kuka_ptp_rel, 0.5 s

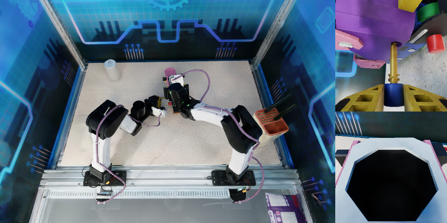R joints 41 104 64 11 29 15, 431 -35 158, 89 14 -43, 16 -99 1, 73. L joints -30 118 38 67 7 78, 410 52 74, 79 -57 -22, -31 -6 -95, 19. Camera -164 -8 951, 49 1 -87, 0 -100 -2

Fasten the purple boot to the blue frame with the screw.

R: GRIP(60.1)
L: PTP_REL {A1 -1.31, A2 1.18, A3 1.32, A4 -0.13, A5 -1.26, A6 -0.28}
L: GRIP(4.8)
